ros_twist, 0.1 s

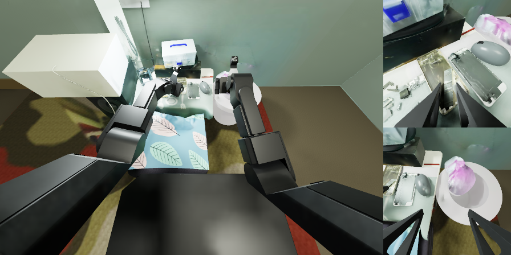R 676 -139 103, 67 0 -74, 0 -100 1, 87. L 763 94 22, 63 -43 -65, -55 -83 1, 29. Base. Camera 218 26 514, 50 1 -87, 0 -100 -1

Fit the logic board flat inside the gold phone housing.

right_twist: {linear: {x: 0.000, y: 0.000, z: 0.000}, angular: {x: 0.00, y: 0.00, z: 0.00}}
right_gripper: {position: 0.087}
left_twist: {linear: {x: 0.003, y: 0.002, z: -0.023}, angular: {x: 0.00, y: 0.00, z: 0.00}}
left_gripper: {position: 0.030}
cmd_vel: {linear: {x: 0.000, y: 0.000}, angular: {z: 0.00}}
